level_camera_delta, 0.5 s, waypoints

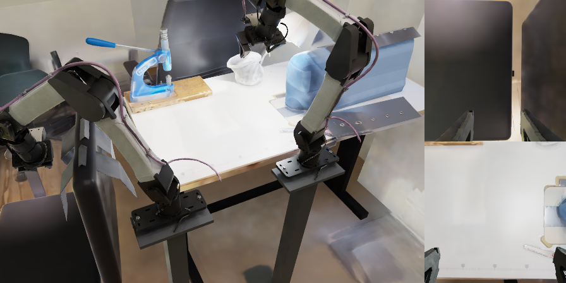R 138 506 1038, -18 90 39, 91 1 40, 90. L -506 736 755, -9 93 36, 96 -2 28, 37. Camera 802, 0 65 76, 100 0 0

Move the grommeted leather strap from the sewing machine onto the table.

R500500500 L499500500500500500501
